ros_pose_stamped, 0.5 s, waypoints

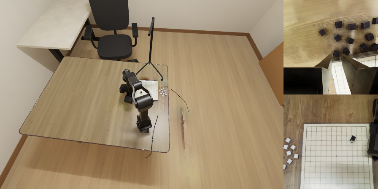R 236 112 33, 0 0 -100, 98 -17 0, 17. Camera -199 3 865, 48 4 -88, 9 -100 0
pose: {position: {x: 0.2361, y: 0.1119, z: 0.0332}, orientation: {x: 0.766, y: 0.642, z: 0.002, w: 0.000}}
gripper: {position: 0.0167}

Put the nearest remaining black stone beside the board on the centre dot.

pose: {position: {x: 0.2365, y: 0.1096, z: 0.0306}, orientation: {x: 0.763, y: 0.646, z: 0.002, w: 0.000}}
gripper: {position: 0.0166}
